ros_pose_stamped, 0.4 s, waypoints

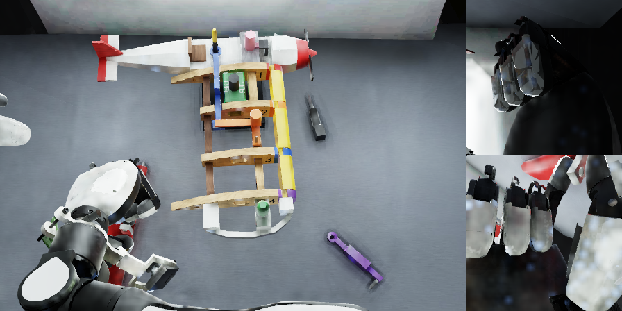R 397 209 25, 2 25 -97, -100 8 0, 14, tips 38 92 68, 40 53 73, 25 72 4, 40 72 -9, 54 69 -26. L 504 352 158, 45 -83 -33, 73 56 -39, 88, tips 21 -128 72, 28 -15 77, 17 -69 6, 31 -69 -8, 46 -70 -20. Camera 169 52 745, 44 0 -90, 0 -100 0
right_pose: {position: {x: 0.3973, y: 0.2086, z: 0.0255}, orientation: {x: -0.672, y: 0.730, z: 0.086, w: 0.095}}
right_gripper: {position: 0.0144}
right_thumb: {thumb_x: 0.0383, thumb_y: 0.0923, thumb_z: 0.0679}
right_index: {index_x: 0.0401, index_y: 0.0534, index_z: 0.0729}
right_middle: {middle_x: 0.0251, middle_y: 0.0724, middle_z: 0.0041}
right_ring: {ring_x: 0.0395, ring_y: 0.0723, ring_z: -0.0086}
right_little: {little_x: 0.0545, little_y: 0.0688, little_z: -0.0256}
left_pose: {position: {x: 0.5044, y: 0.3519, z: 0.1575}, orientation: {x: 0.258, y: 0.774, z: -0.395, w: 0.423}}
left_gripper: {position: 0.0879}
left_thumb: {thumb_x: 0.0215, thumb_y: -0.1276, thumb_z: 0.0723}
left_index: {index_x: 0.0283, index_y: -0.0147, index_z: 0.0766}
left_middle: {middle_x: 0.0174, middle_y: -0.0688, middle_z: 0.0059}
left_ring: {ring_x: 0.0315, ring_y: -0.0690, ring_z: -0.0076}
left_little: {little_x: 0.0459, little_y: -0.0697, little_z: -0.0204}

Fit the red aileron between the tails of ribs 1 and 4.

right_pose: {position: {x: 0.3983, y: 0.2090, z: 0.0292}, orientation: {x: -0.673, y: 0.729, z: 0.083, w: 0.098}}
right_gripper: {position: 0.0225}
right_thumb: {thumb_x: 0.0383, thumb_y: 0.0927, thumb_z: 0.0680}
left_pose: {position: {x: 0.5043, y: 0.3517, z: 0.1574}, orientation: {x: 0.258, y: 0.774, z: -0.395, w: 0.423}}
left_gripper: {position: 0.0888}
left_thumb: {thumb_x: 0.0216, thumb_y: -0.1271, thumb_z: 0.0724}
left_index: {index_x: 0.0284, index_y: -0.0153, index_z: 0.0765}
